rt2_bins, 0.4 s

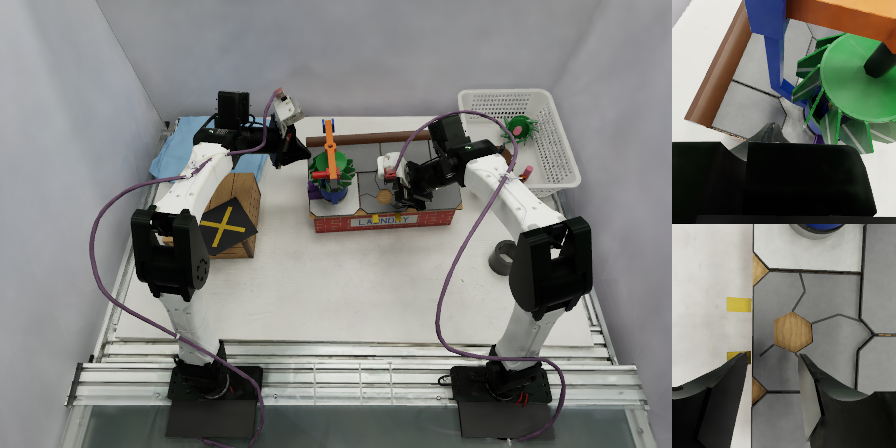R 383 -97 164, 13 74 -66, 97 6 25, 43. L 468 110 222, 32 -86 -39, -94 -35 2, 0. Camera -157 10 958, 51 3 -86, 1 -100 -4

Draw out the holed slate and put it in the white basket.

0 128 129 128 127 127 130 123 128 128 128 128 128 128 255
